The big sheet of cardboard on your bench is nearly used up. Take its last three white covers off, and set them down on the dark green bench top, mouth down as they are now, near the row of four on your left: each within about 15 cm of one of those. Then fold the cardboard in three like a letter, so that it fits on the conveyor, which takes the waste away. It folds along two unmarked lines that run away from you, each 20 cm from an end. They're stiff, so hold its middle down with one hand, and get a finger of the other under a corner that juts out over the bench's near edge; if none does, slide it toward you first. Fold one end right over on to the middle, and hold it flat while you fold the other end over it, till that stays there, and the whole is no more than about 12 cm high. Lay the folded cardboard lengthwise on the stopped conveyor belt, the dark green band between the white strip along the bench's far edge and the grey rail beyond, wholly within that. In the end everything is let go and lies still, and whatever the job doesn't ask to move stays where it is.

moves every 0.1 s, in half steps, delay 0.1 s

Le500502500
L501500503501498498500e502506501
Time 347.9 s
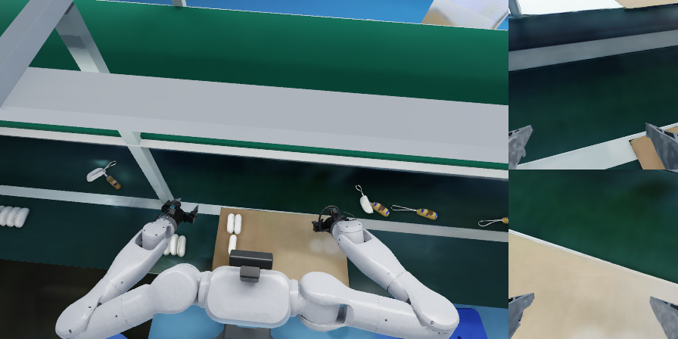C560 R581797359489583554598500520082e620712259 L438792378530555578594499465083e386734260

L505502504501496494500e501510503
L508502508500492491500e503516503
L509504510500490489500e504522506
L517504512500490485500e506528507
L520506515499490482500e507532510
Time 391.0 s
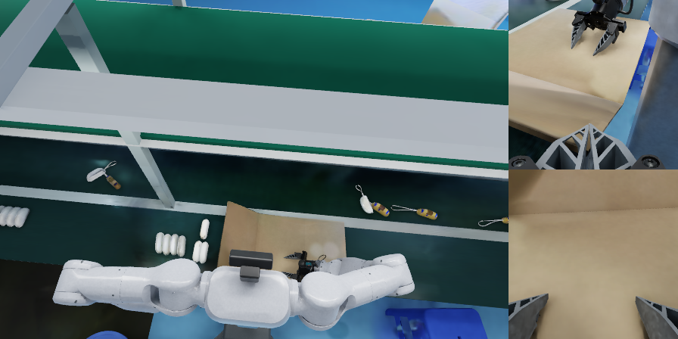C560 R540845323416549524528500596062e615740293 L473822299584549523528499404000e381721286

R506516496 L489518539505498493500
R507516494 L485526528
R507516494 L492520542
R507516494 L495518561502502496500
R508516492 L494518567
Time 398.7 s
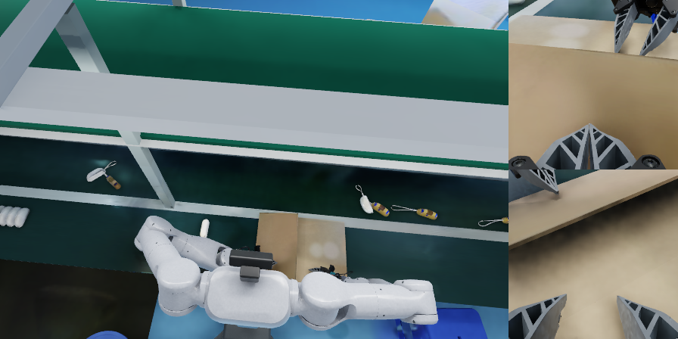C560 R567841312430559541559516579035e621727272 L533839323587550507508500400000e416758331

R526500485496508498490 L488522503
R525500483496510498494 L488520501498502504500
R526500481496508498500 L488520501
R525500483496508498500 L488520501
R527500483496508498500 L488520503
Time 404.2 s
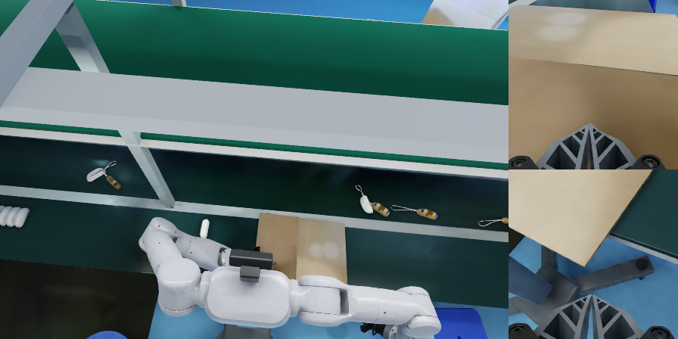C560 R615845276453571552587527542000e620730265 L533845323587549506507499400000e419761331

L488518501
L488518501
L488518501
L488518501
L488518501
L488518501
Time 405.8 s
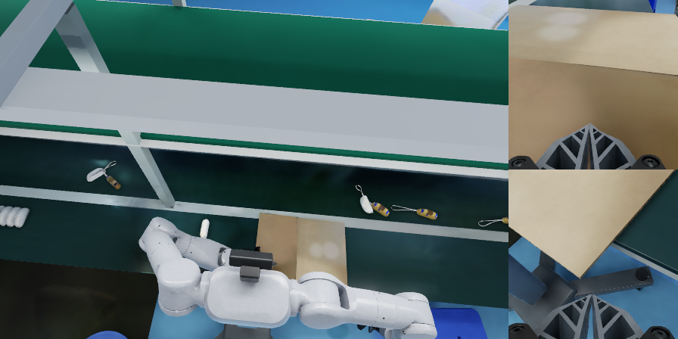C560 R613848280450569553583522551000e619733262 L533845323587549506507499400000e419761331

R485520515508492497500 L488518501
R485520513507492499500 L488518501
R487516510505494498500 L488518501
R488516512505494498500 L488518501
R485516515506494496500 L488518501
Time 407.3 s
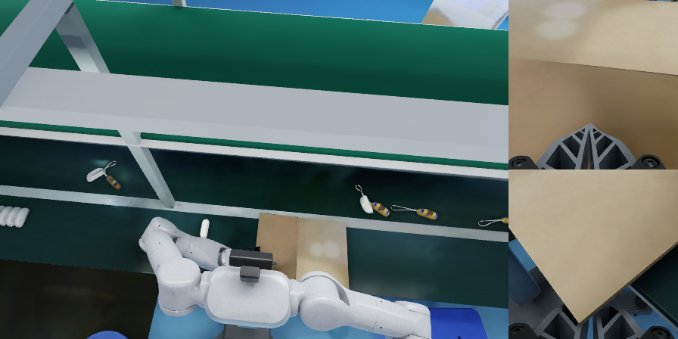C560 R605850287444564552573509567000e618736257 L533845323587549506507500400000e419761331

R496476498 L488518501
R495476498504496502500 L488520501
R490472498505496502500 L487520501
R488470497505498504500 L487520501
R486470496503496503500 L487520501
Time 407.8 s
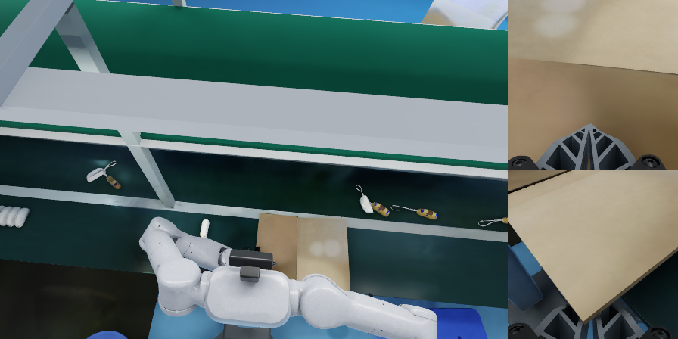C560 R604843287441562552571508570000e618730254 L533845324587549506507500400000e420761331

R488470497503496503500 L487520501
R488470497505496504500 L487520501
R488470497505496504500e491486470 L485520500
R490476498505496504500 L485520500
R488478501 L485520500499500506500
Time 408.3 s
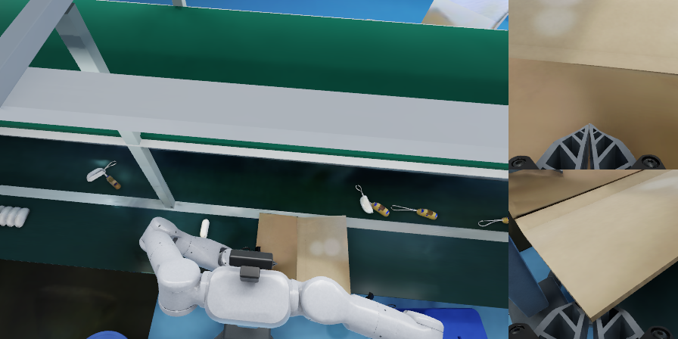C560 R602837287437559552568508573000e617726250 L534845324587549506507500400000e420761331

R486476502504496502500e464504423 L485520500499500506500
R482468505507498503500e461504424 L485520500499500506500
R484468511507500503500 L485520500499500506500
R484470511507498503500 L485520500499500506500
R483470510507498503500e471504457 L485520500499500506500
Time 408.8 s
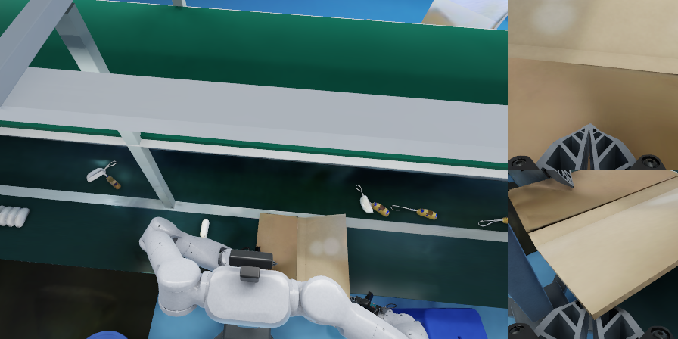C560 R599831286435557550565508576000e611726236 L534845324587549506507500400000e420761331

R484470511505498502500e469506456 L485520500499500506500
R488474512506498501500 L485520500499500506500
R485474513506498501500 L485520500499498506500
R482472516505498502500e474508469 L485522500501500507500
R480472515505498502500e469514467 L485522500499500506500
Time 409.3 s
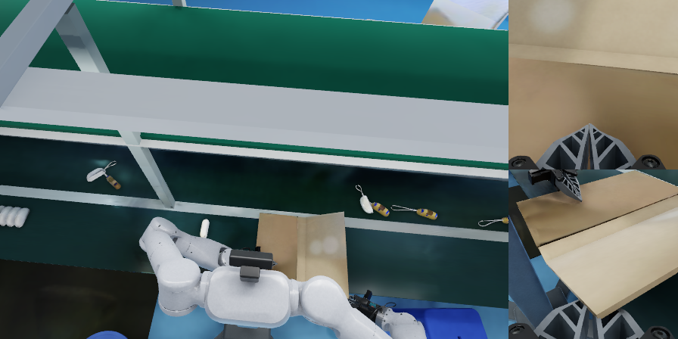C560 R595825287432555549562506578000e605726228 L534845324587548506507500400000e420761331

R481472518508498501500 L485522500499500506500
R480470520508498501500 L485522500499498508500
R479470517506496501500e472512474 L486520498499498508500
R478470516505496502500e465522469 L484522497499500508500
R483474519507498503500 L484522497499500506500
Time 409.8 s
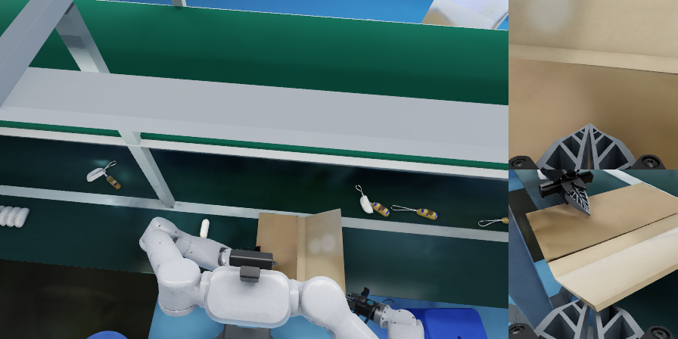C560 R591819288430553548559505581000e599728222 L534845324587548506507500400000e420761331

R497494521506500501500 L484522497499500506500
R510508522e487544499 L484522497499500508500
R514516522e488554501 L485522495499500508500
R517516527506502501500 L485522495499500508500
R516518524 L485522495499500506500
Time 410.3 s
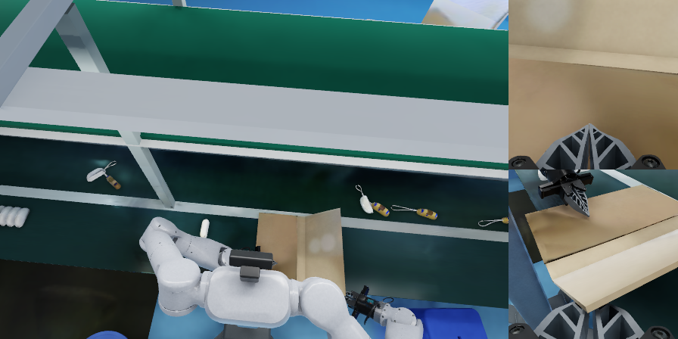C560 R591820289429553547558504581000e595734220 L534845324587548506507500400000e420761331

R516518522 L485522495499500506500
R517516521 L485520495499500508500
R513514519 L485520495499500508500
R508508526 L485520495499500506500
R505502533 L485520495499500506500
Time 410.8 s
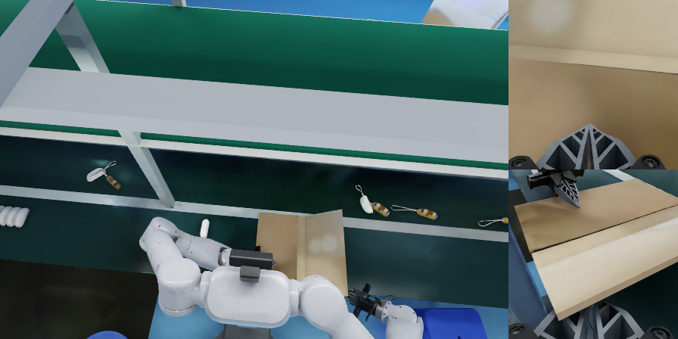C560 R596825293430552549558503581000e598740224 L534845324587548506507500400000e420761331

R505500537503498499500 L485520495499500506500
R505500539 L485522494499500506500
R505500544 L485520494499502508500
R503500543503498499500e525496528 L487520490499502508500
R505498544e528494530 L485522489499502508500
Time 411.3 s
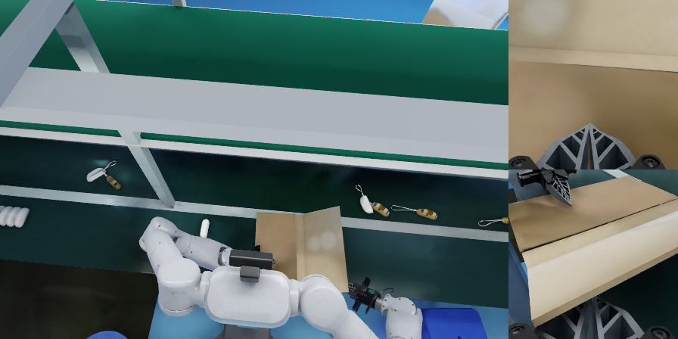C560 R597827299430553548558503582000e601742228 L534845325587549507508501400000e420761331

R503496534 L487520485498502505500
R499492537504498500500 L485520485498502505500
R496488540504498500500 L486520483497502507500
R494486543504498500500 L486522483497502507500
R492484542506496501500e519494521 L487520481497504507500
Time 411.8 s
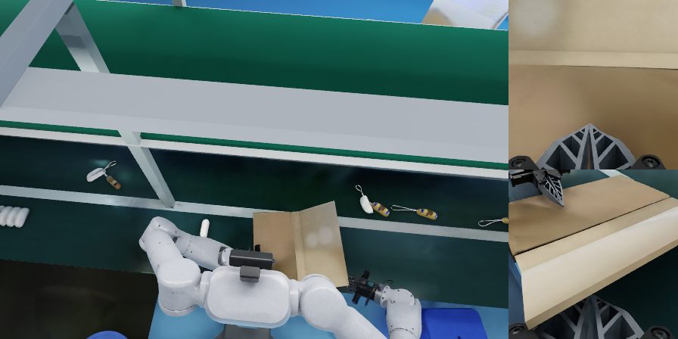C560 R598827305429553546556503583000e605741233 L533845326587549508508501400000e420760332

R491482544506496501500e518492523 L487522481497504507500
R492484542 L487520479495504507500
R490484543505498502500 L486522478495504507500
R492486534505498502500 L488520477498504505500
R488480523 L486522476497504507500
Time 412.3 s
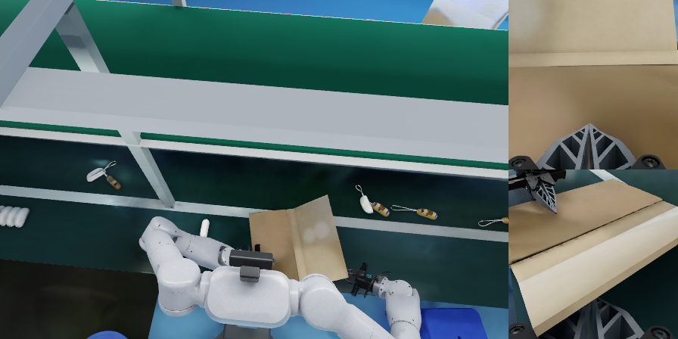C560 R597825312428553545554502584000e608740237 L533845327587549508508501400000e420760332

R481474518505498504500 L486520476495502507500
R478470516507498505500 L486520476495502507500
R476468516505498504500 L486520476495504507500
R476468514505498504500 L486520476495504507500
R476468516507498505500 L486520476497504507500
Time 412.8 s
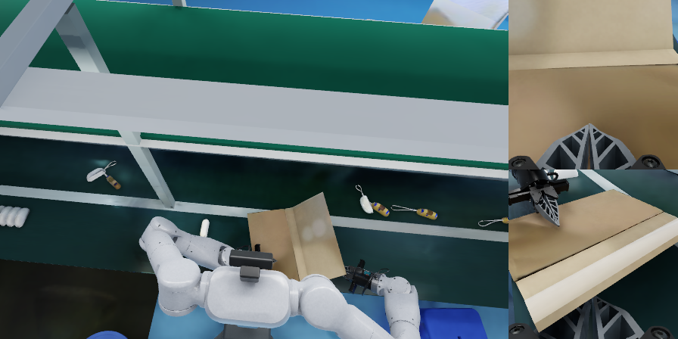C560 R593820314426551544552501585000e608739235 L533845327587548508509501400000e420760332

R476468516507498505500 L486520476497504507500
R478470514505498504500 L486520476497504507500
R476472514505498504500 L486520476495504507500
R472474514505498504500 L486522476495504507500
R470474513505498504500 L486522476497504507500
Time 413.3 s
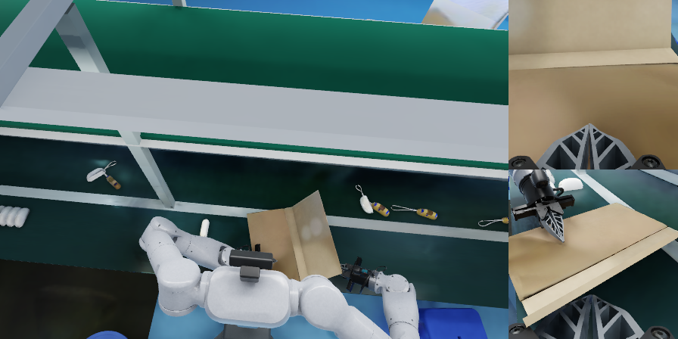C560 R588815315424548544550501586000e606738233 L534844327587548508508501400000e420760332

R471474511505498504500e487508485 L486520478497504507500
R471476511e487512485 L486520478497502507500
R470474513505498504500 L486520478497502507500
R468474512505496504500 L486520478495504507500
R472476509505496504500 L486520478495504507500
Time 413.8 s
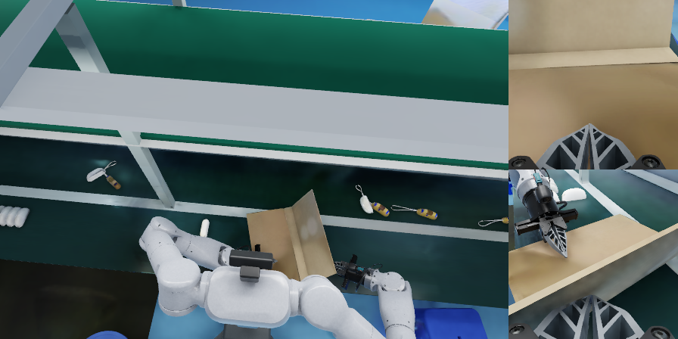C560 R582811316422546543549501587000e604738231 L533845327587549508509501400000e420760332

R470480509505498504500 L486520478498504505500
R466484507503498503500e487510490 L487518481498502505500
R463484505e487514490 L487518481498502505500
R464482508503496503500 L488518482495502507500
R464482508503496503500 L488518482495502507500
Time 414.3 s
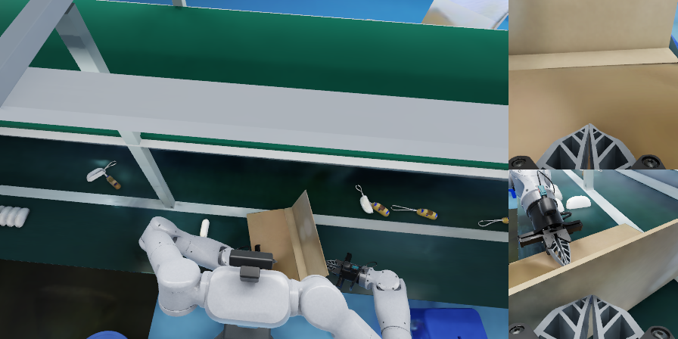C560 R576808317421545542547501588000e602739229 L533845326587549508508501400000e419760332

R464484508503496503500 L488518482498502505500
R463486505503496503500 L488518484498502505500
R465488504503496503500e489514495 L488518484498502505500
R466490503501496503500e489516495 L488518484498502505500
R464492506503496503500 L488518484498502505500
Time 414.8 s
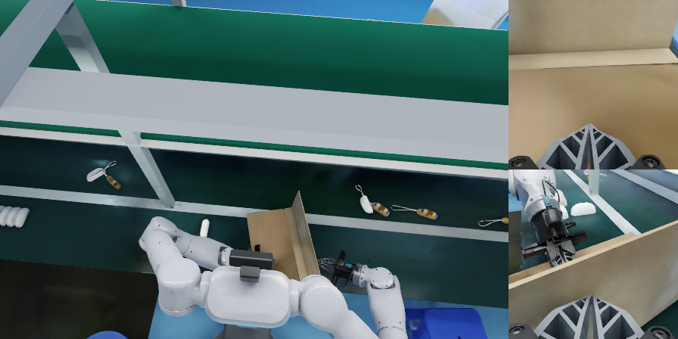C560 R569806318420544541545500589000e601740228 L533845326587549508508501400000e419760332

R460494506503496503500 L488518484498502505500
R461494505 L488518484498502505500
R461494505501496503500 L488518482496502505500
R461494505500494504500 L488518482496502505500
R461494505501494503500 L488518484498504505500
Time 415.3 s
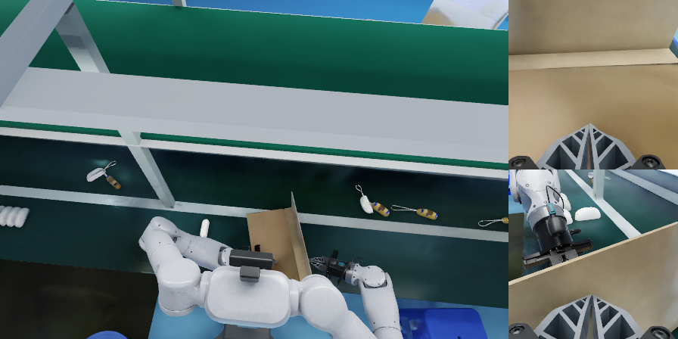C560 R562805319419543540544500590000e600742227 L533845326587549508508501400000e419760332

R465496504e496512500 L488518484497504507500
R465500504e494514499 L488518484497502507500
R465502504 L488518484498502505500
R465504504500496500500 L488516484498502505500
R465506504 L488518484496502505500
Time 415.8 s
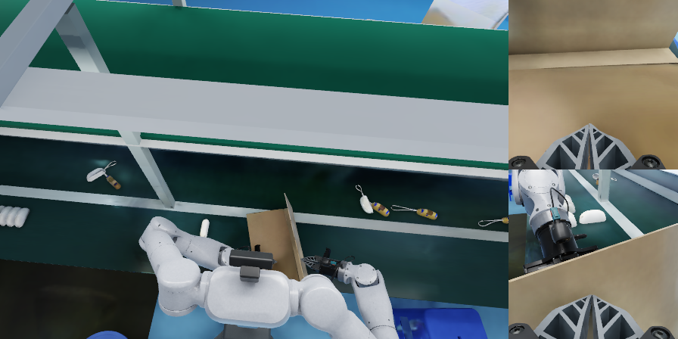C560 R555806320418542538542500591000e599744227 L533845326587549508508501400000e419760332

R465506504 L488518484496502505500
R466506503500498500500 L488518484498502505500
R466506503 L488518484498502505500
R468504503500496500500 L489516484498502505500
R471508502 L489516484498502505500
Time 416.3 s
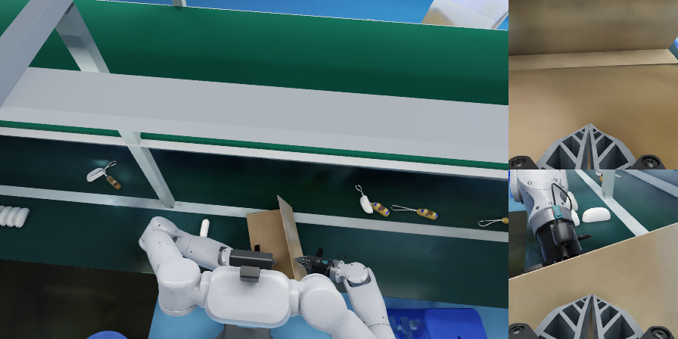C560 R548809321418544536541500591000e600745229 L533845326587549508508501400000e419760332

R471512502499496497500 L489516484498502505500
R471516502 L489516484498502505500
R472518503 L489516484498502505500
R474518504498496499500 L489516484498502505500
R477518503 L489516484498502505500
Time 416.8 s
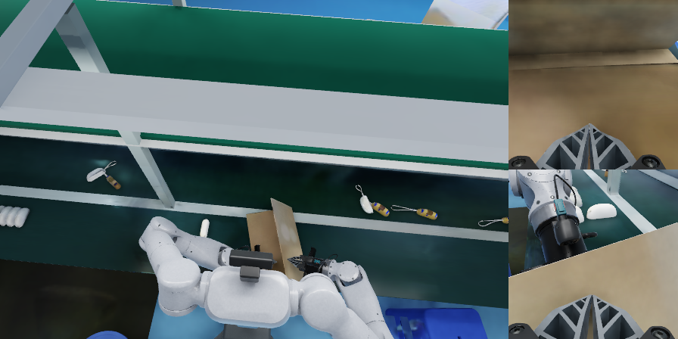C560 R541813322418546534539500592000e600748231 L533845326587549508508501400000e419760332

R477518503499496497500 L489516484498502505500
R479518502 L489516484498502505500
R486518502499498497500 L489516484498502505500
R490520502 L489516484498502505500
R495520502499498497500 L489516484498502505500
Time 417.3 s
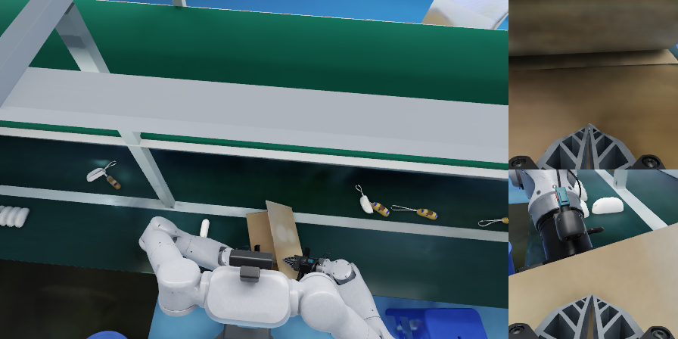C560 R537818322418547532536500593000e601751234 L533845326587549508508501400000e419760332

R496520500 L489516484498502505500
R496520500499498497500 L489516484498502505500
R498520499 L489516484498502505500
R498518499499498497500 L489516484498502505500
R498516499 L489516484498502505500
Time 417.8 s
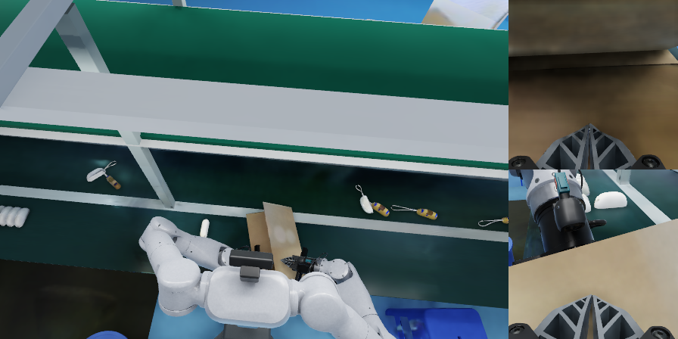C560 R536821322418548531535500594000e601753236 L533845326587549508508501400000e419760332

R498516499 L489516484498502505500
R499516497497500497500 L489516484498502505500
R499514497e508498508 L489516484498502505500
R499512497 L489516484498502505500
R499512497 L489516484498502505500
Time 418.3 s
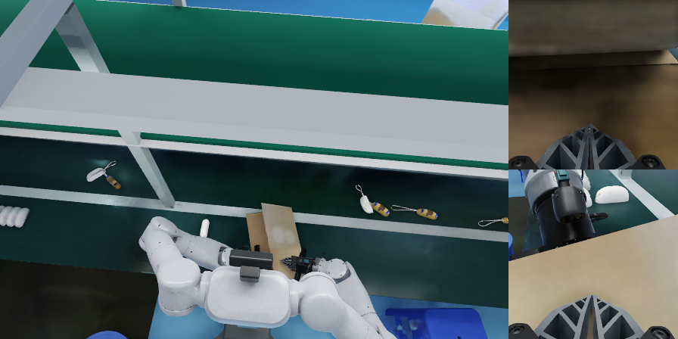C560 R535824323418549530534500594000e601754237 L533845326587549508508501400000e419760332

R501514498499498497500 L489516484498502505500
R501514498 L489516484498502505500
R501514498 L489516484498502505500
R499514497 L489516484498502505500
R499514497 L489516484498502505500
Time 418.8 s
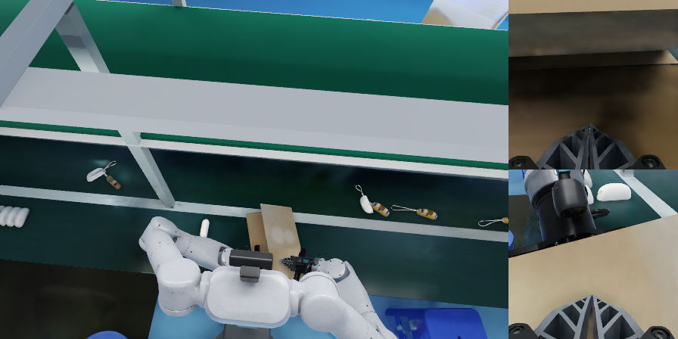C560 R535826323418550529533499594000e601755238 L533845326587549508508501400000e419760332

R499514497497498497500 L489516484498502505500
R501514498 L489516484498502505500
R503512499 L489516484498502505500
R503508499 L489516484498502505500
R502506496 L489516484498502505500
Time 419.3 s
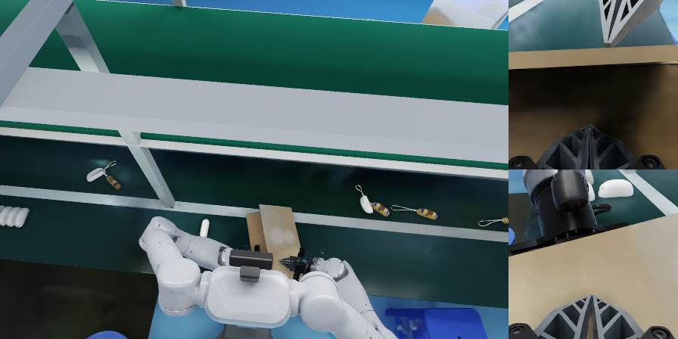C560 R534827323418551528532500595000e601756239 L533845326587549508508501400000e419760332

R502506496 L489516484498502505500
R502506496 L489516484498502505500
R502506496 L489516484498502505500
R502506496 L489516484498502505500
R502506496 L489516484498502505500
R502506496 L489516484498502505500
R502506496 L489516484498502505500
R502506496 L489516484498502505500
R502506496 L489516484498502505500
R502506496 L489516484498502505500
R502506496 L489516484498502505500
R502506496 L489516484498502505500
R502506496 L489516484498502505500
R502506496 L489516484498502505500
R502506496 L489516484498502505500
R502504496 L489516484498502505500
R502504496 L489516484498502505500
R501508498 L484504486498502505500
R500510500 L480494487498502505500
R501512503 L474490489498502505500
R501510503 L471492492498502505500
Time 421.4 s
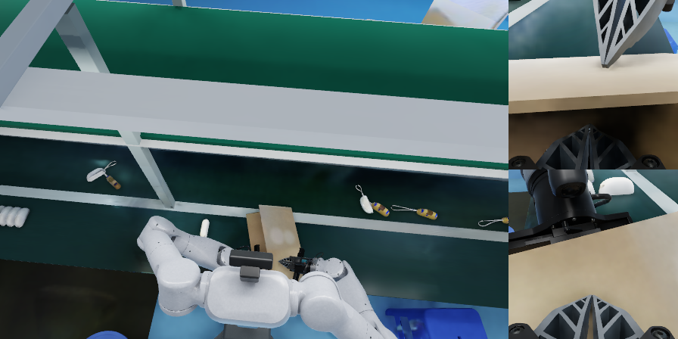C560 R534828323419551528532500595000e601756239 L533843325587549507508501400000e418759332

R501508503 L483490499
R501508503 L485486504
R503508503 L479484502
R503506503 L475484502
R503508503 L478484501
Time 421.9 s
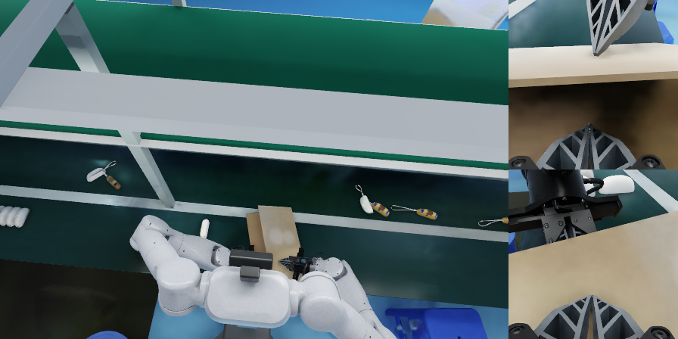C560 R534829323419551527532500595000e601758240 L525842324585552506507500400000e413755331

R503508503 L475484502
R503508503 L475484502
R501508503 L475484502
R501506503 L481486503
R499516502 L485482504507504499514
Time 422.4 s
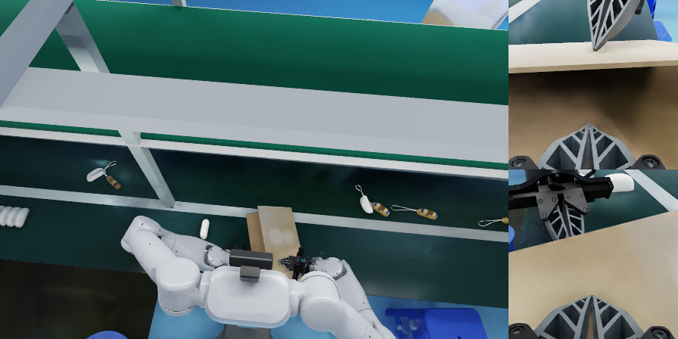C560 R534830324419551527532500595000e600758240 L519840324585552506507500400000e408751329

R497528501 L484476506514508498507
R497534501 L483474508516508498500
R499534502 L483476508518506499500
R502526501 L491482505512504499500
R502522501 L489482504511504500500
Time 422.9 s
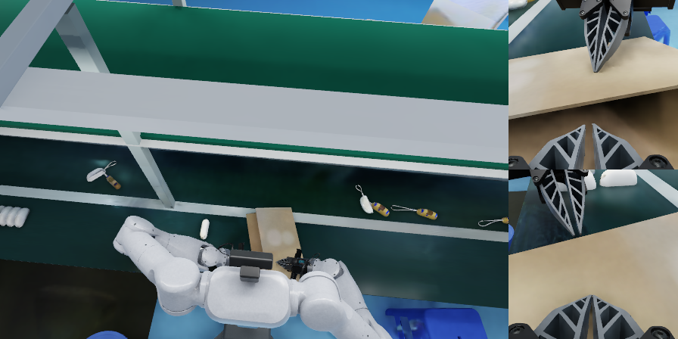C560 R532835324418551527532500595000e599762242 L514836325586551507501511401005e403746327

R502524501 L486478507515508500500
R502526501 L483474508518508499500
R502526501 L483476508516508498500
R504524502 L483476508518508499505
R506520501e504502511 L483474510522510499505
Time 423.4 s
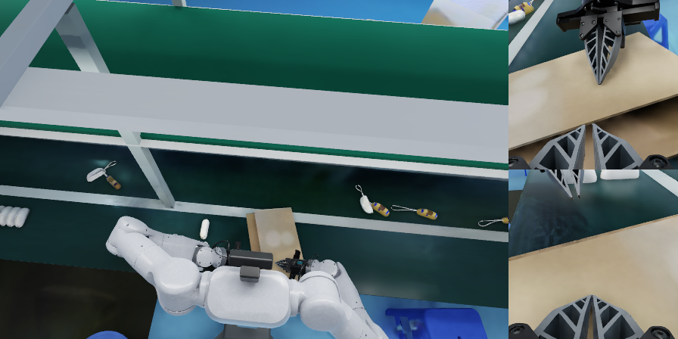C560 R531840323418551527532500595000e597764243 L509831326586551508494525403006e399742325

R506520501e505502509 L484474511524510500500
R508520501 L486474516529512500506
R508522501 L488474517531514498506
R508516501 L493480516533514499508
R508514501 L497482516535514500505
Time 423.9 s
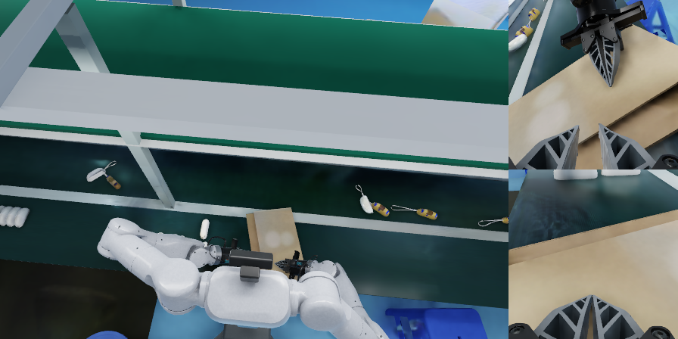C560 R531843323418550527532500595000e597766244 L505827329587549510484546413014e395737322

R510500502 L501486512524512500508
R510488502 L505490509516506498506
R513478501 L505492509513506499500
R513476501 L504494506512506499500
R511476500 L503494508513506499500
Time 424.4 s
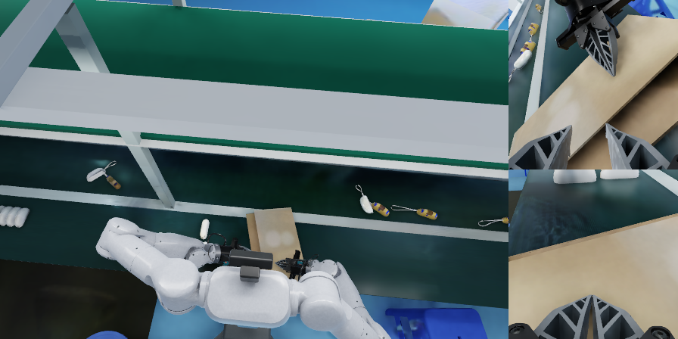C560 R532839324418551527532500595000e598763243 L504825331587547512476564427024e395736322

R506480501 L504496506511504500500
R506478501 L504494506509504500505
R509474500e523474503 L504492506512506499505
R509470500e524470504 L505492509513506499500
R509470500 L506494507513506499500
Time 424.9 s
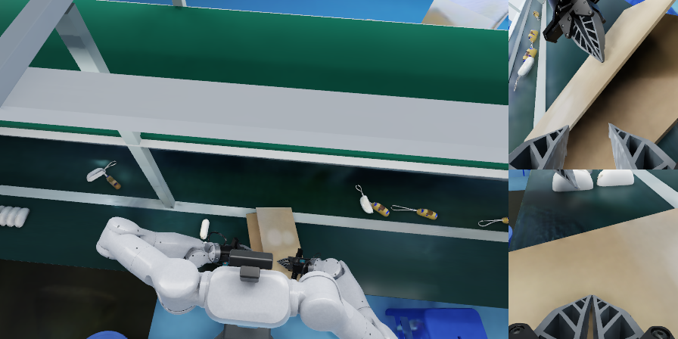C560 R533834324419551528533500594000e601759242 L504824332588546513473570434029e395736322

R506470501 L506494507512506499500
R505468502 L504494506512506499500
R502478501 L504494506507504499500
R510486502502500501515 L504494506507504499506
R520488504501500503515 L504494506511504500506
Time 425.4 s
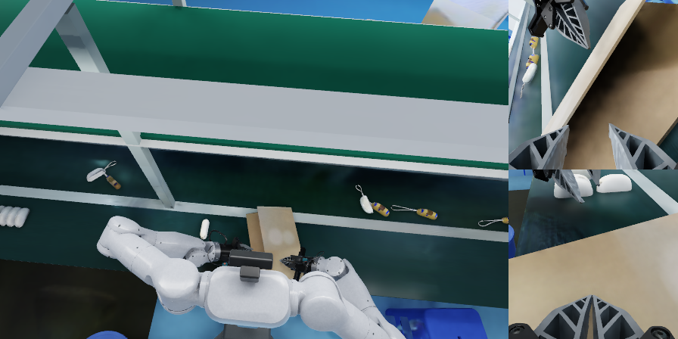C560 R536828324419552528533500595002e605754242 L505824334588545513470576442030e396736323

R528488506502500501511 L504494506513504499500
R530490507 L507492505512506499500
R528490506 L507494505512506499500
R528490506e517482512 L503494508513506499500
R517492505e513486510 L503494503507504499500
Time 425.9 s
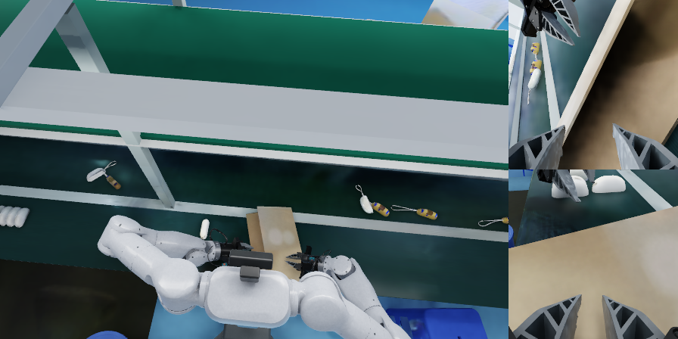C560 R542826325419551528533500594015e606751243 L505824335589544513467581452034e396735324

R518494504500498500515 L504494506507504499506
R522490505499500502515 L504494506511506500506
R529490508500500500508 L505494509511506500500
R528490506 L506492507512506499500
R527490508 L504492506513506499500
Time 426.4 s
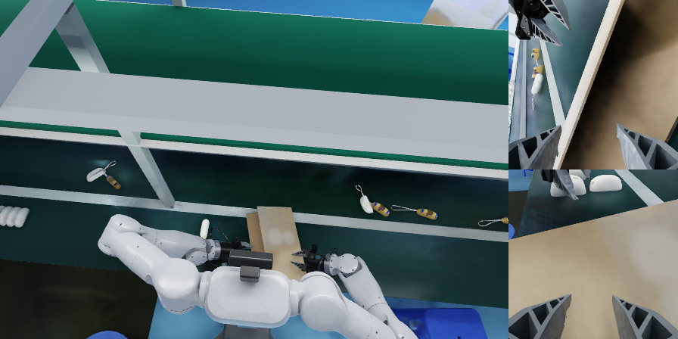C560 R548825326419552527532501595029e609748244 L505823336589543513465585460040e396735324

R528490506 L504494506513506499500
R517492505 L505494504507502499500
R517492505502500501516 L504494506507502499505
R522490505502500501516 L505494504509506500505
R527490508500500500509 L504494506512506499500
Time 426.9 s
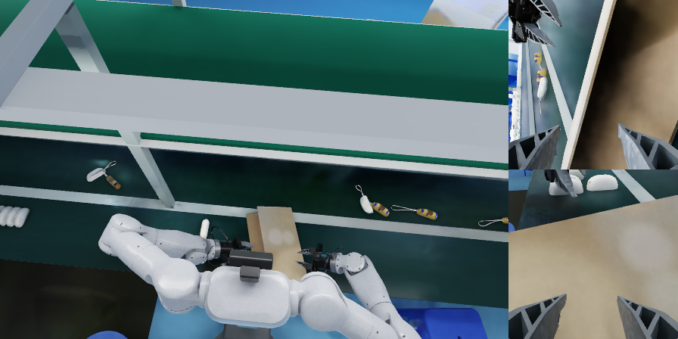C560 R554823326419552527532500595040e610746245 L505823337590543513463588469043e397735325

R525490507 L506494507512506499500
R525490507 L504494506511506500500
R524490506 L504494506511504500500
R519490506 L504494506509504500500
R516492507502500501515 L505494502507504499506
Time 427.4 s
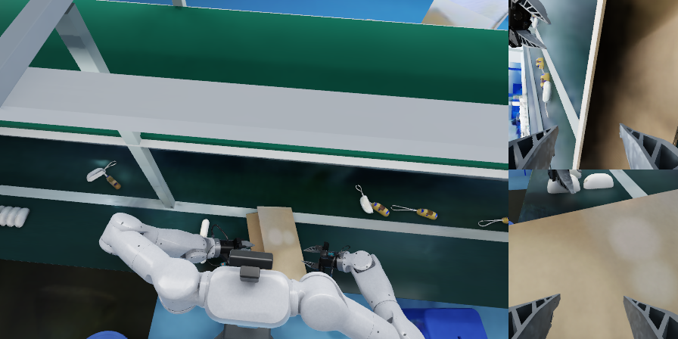C560 R560822327419552527532501595045e611745246 L506822338590542514462590478045e397735325

R515492505502500501515 L505494504507504499506
R515492506502500501508 L503494503507504499500
R513492506 L503494503507502499500
R511492505 L505494504505502498500
R510492507 L505494502505504498500
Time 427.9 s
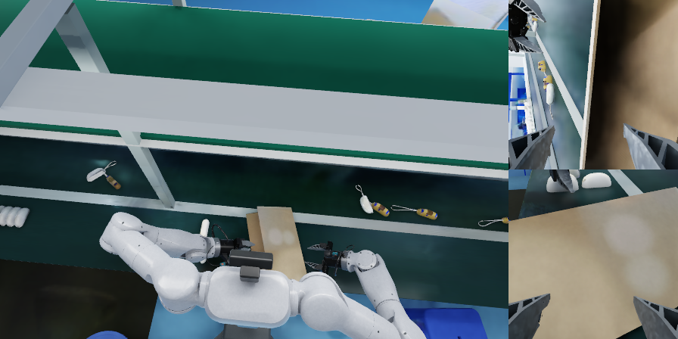C560 R564821328419552527532501595059e612744246 L506822339590541514461591485050e397735326

R508492506 L504496502
R508492506 L504494502504502500500
R507492505 L504494502
R507492505 L504494500503502499500
R507494505e506490507 L504494500503502499500
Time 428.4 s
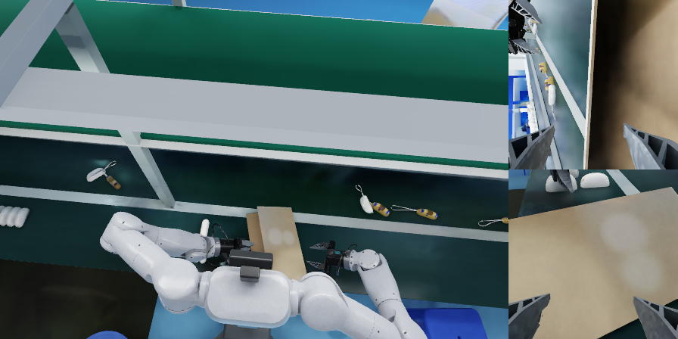C560 R566820328419552527532500595059e612744247 L506822339590541514461591488050e398735326

R507494505 L505494502504502500500
R505496502 L504494502
R505494502 L502496501504502500500
R507494503
R507494505 L501500503504502500500
